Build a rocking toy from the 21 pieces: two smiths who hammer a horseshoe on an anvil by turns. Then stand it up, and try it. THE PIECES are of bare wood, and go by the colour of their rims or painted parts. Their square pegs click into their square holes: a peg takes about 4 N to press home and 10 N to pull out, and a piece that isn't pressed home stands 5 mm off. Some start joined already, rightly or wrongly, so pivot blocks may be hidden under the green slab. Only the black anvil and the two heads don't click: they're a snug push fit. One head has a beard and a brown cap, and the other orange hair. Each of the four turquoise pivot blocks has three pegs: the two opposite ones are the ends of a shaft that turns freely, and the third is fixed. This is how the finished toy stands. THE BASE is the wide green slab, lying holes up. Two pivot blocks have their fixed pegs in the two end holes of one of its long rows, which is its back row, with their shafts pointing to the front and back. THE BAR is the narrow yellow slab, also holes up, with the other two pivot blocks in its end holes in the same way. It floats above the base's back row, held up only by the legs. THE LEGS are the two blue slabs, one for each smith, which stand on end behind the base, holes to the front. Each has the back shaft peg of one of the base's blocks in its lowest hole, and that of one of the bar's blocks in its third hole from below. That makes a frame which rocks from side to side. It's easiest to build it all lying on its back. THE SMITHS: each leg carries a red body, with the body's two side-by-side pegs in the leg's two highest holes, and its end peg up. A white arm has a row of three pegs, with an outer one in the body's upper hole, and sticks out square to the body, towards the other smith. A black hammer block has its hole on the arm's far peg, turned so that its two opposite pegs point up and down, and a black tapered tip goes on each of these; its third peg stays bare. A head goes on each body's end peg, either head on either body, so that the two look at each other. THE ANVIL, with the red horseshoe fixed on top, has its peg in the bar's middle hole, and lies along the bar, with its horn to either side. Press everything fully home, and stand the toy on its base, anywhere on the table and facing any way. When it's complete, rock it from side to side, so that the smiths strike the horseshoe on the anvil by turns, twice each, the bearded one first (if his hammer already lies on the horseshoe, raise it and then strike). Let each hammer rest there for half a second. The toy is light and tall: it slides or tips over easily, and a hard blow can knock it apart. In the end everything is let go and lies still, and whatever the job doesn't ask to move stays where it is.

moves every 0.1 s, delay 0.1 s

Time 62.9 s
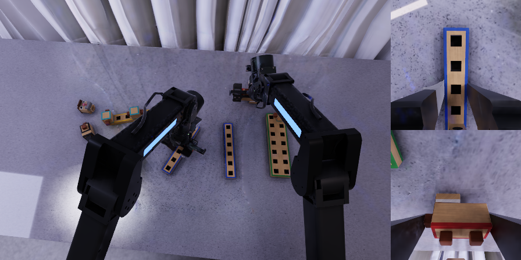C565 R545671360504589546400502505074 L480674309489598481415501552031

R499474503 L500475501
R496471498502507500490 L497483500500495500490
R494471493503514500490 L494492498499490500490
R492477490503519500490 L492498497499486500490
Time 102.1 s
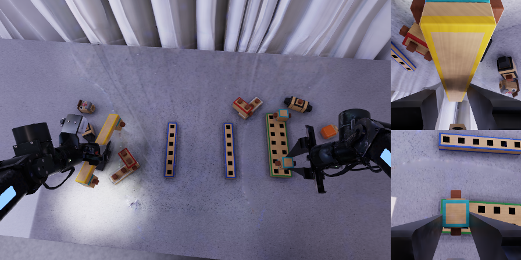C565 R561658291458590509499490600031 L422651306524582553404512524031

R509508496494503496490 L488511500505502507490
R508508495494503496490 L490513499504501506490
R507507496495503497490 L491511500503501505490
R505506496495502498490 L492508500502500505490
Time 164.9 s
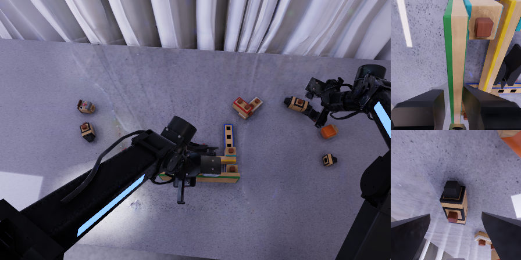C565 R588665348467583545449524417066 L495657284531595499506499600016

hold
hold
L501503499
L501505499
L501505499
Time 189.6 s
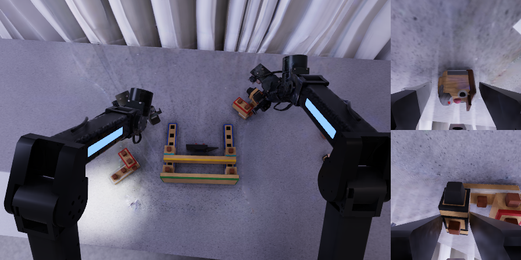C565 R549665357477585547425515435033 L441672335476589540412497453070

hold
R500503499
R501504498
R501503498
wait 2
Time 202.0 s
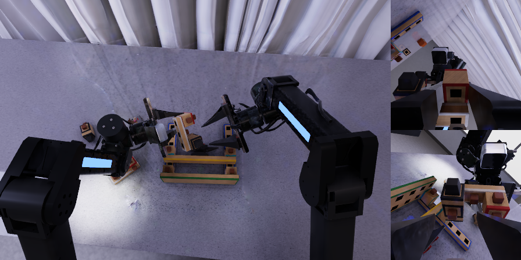C565 R503642307409533477461440570053 L487638320592507537474439575031

R522507503506506481500 L501500499500501503490
R522506507507508480500 L503500498500502505490
R524509507506509480511 L504499496500503507490
R524509507506509480511 L504498496500503508490
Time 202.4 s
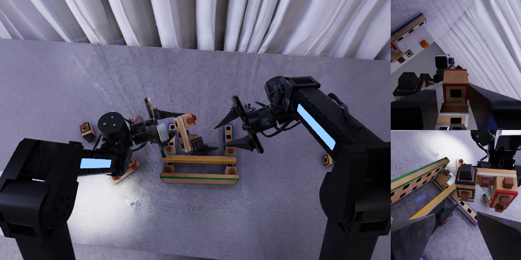C565 R512645307418556487452446569058 L488638320593511536478438576031

R524509508506508480506 L504499495500503508490
R525508507506508480500 L504500495500503508490
R526508507506508480500 L504500496500503508490
R526507507507509480500 L503499497501503508490
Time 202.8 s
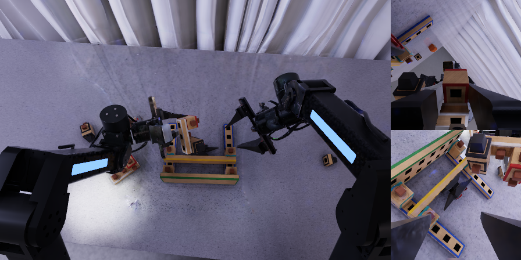C565 R522648309434575498445455570063 L489638318592521533487437577031

R526507508507509480500 L503499496501503508490
R526507508507509480500 L503499496500503508490
R525507508507508480500 L504499495500503508490
R525507508507508480500 L504499495500503508490
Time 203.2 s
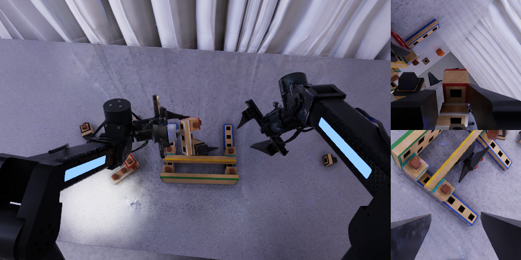C565 R532652310456589509442464573063 L491638317591530530495437577031

R525506508508508480500 L504498495501503508490
R526505508508509480500 L503498495501503508490
R526504509508509480500 L503498495500504507490
R527504509508509479500 L503497495500504507490
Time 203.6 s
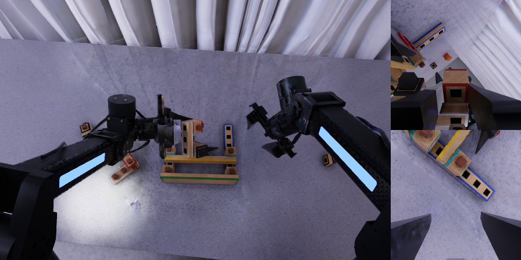C565 R541655311480596518441474576063 L492639316588539527504437577031

R527504508508509479500 L503497495500504507490
R527503508508509480500 L504496495501503507490
R527503509509509480500 L504497495501503507490
R528502509509509479500 L504497495500504507490
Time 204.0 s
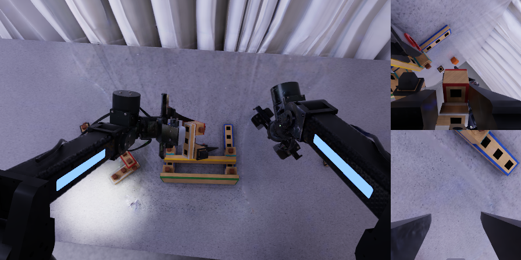C565 R551658312507597525442483580063 L493639314584548525512438577031

R528502509509509479500 L503496495500504507490
R528502509509509479500 L503496494500504507490
R527503508509509479500 L504496494500504507490
R527503507508509479500 L504496494500504507490
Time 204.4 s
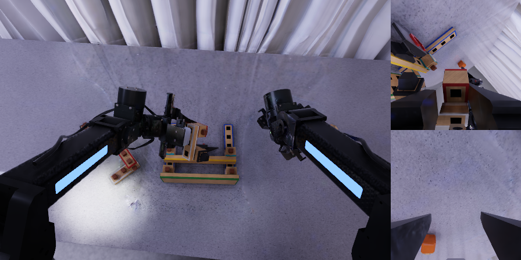C565 R561659314534589531446492584063 L495639313580556521521440577031

R527502507509509479500 L504496494500504507490
R528502507509509479500 L503496494500503507490
R527501507509509479500 L503495494500503507490
R527500507509509479500 L503495495500504506490
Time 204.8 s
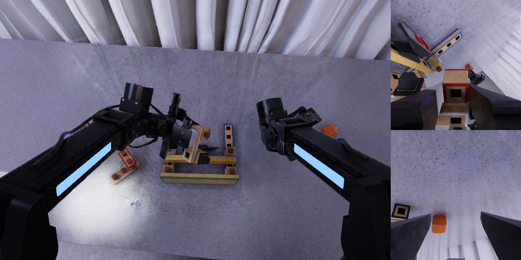C565 R571662315558575533453498588063 L496640312575564519529443577031

R526500506509509479500 L504495495500504506490
R526500505509509479500 L504496494500504506490
R517498503507506486500 L503498495499503504490
R516497503506506488500 L501498496
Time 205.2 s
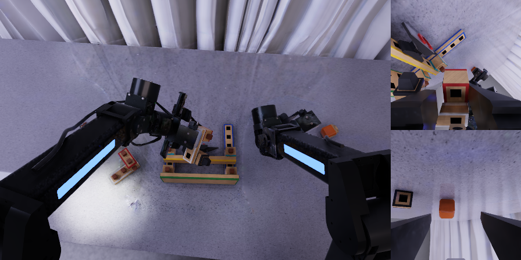C565 R579663316576557532460502592063 L497639311570569517536445575031

R516498504506505487500 L500498498
R518499503505506486500 L500498498
R512497502504504491500 L501498498
R509496502504503493500 L501498498
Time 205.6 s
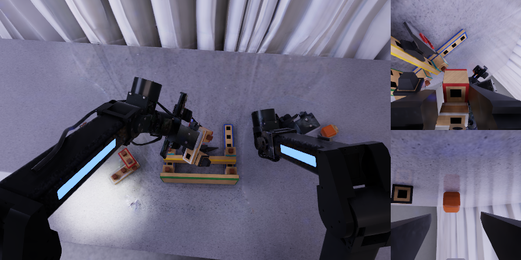C565 R584664317584545529465503594063 L497639310570570516537446576031

R508497502504503493500 L501498499
R510499501504504492500 L501498499
R510498500503504492500 L501498499
R509497501504503492500
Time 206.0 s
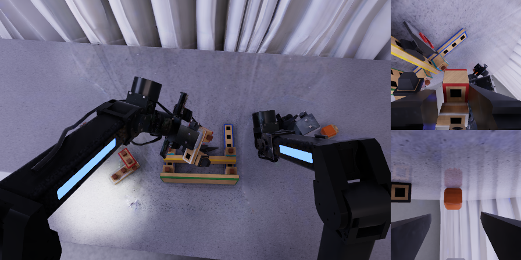C565 R587664318588538528468503595063 L497638310570570516537446575031

R509497501504503492500
R506497501503502494500
R503497500502502496500
R501497499
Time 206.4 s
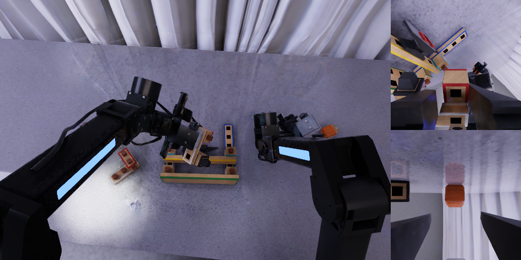C565 R589664318591532528470503595063 L497638310570569515537446575031

R501498499
R500498499
R501498499
R500498500
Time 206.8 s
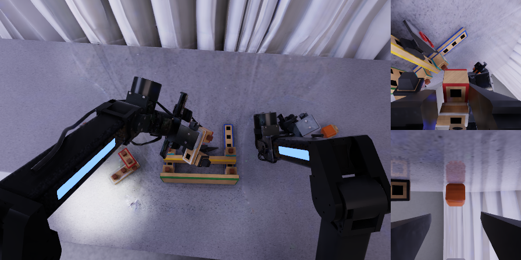C565 R589664318591531527471503596063 L497638310570569515537446575031

hold
hold
hold
hold
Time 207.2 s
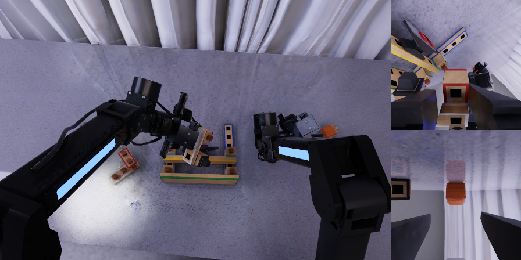C565 R589664318591530527471502596063 L497638310570569515537446575031

R511503504
R523507507
R529509509
R525509510
R516507509
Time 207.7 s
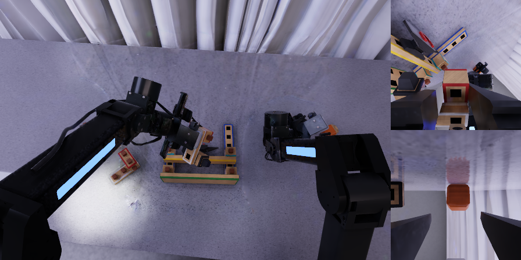C565 R598666320592529525473502596063 L497638310570569515537446575031

R513506508
R512504508
R511504507
R509504506
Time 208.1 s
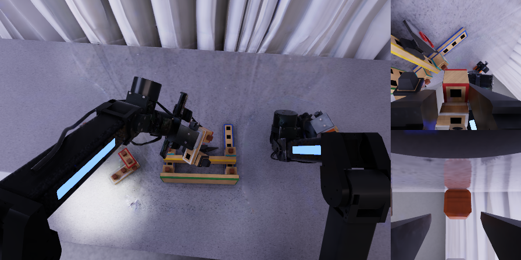C565 R603668321592529526472503596063 L497638310570569515537446575031

R505503504
R504503504
R505503505
R506503505
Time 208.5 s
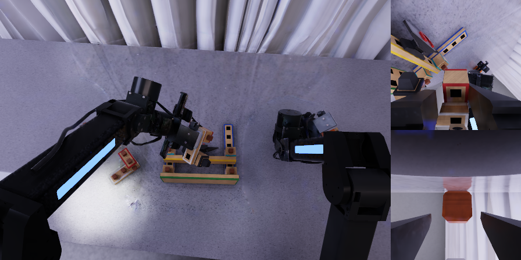C565 R605669322592529526472503596063 L497638310570569515537446575031

R505502504
R504502504
R503502503500498501460
R502502503500498501460
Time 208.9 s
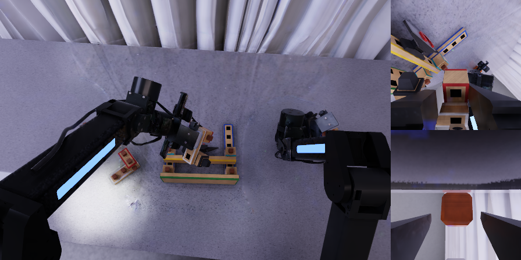C565 R607669323592529526472503596050 L497638310570569515537446575031

R501502502500499501472
R500502502499499501488
R500502502499499501488
R500502501500499501488
